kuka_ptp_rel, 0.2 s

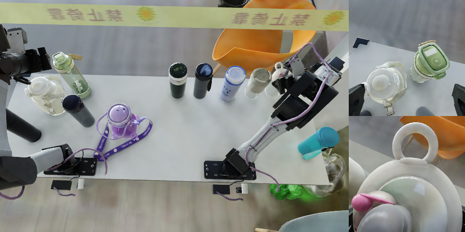R joints -46 118 88 -45 -37 -65, 379 -556 114, 57 27 -77, 41 -91 -2, 86. L joints 14 64 76 -58 0 0, 289 382 328, 67 16 -72, 24 -97 0, 90. Camera -177 -99 926, 42 1 -91, 3 -100 0

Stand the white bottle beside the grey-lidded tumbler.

R: PTP_REL {A1 -0.03, A2 -0.17, A3 -0.79, A4 0.95, A5 0.12, A6 -0.21}
R: GRIP(89.6)
